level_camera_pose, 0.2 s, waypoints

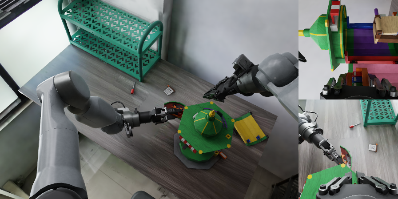R 206 750 469, -41 86 30, 59 0 81, 12. L 128 910 482, 99 -1 13, 1 100 1, 44. Camera 1073, 0 86 52, 100 0 0
R551687367459586530559500581012 L532727371599499513501600501044

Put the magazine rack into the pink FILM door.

L532728372599498513502600502000
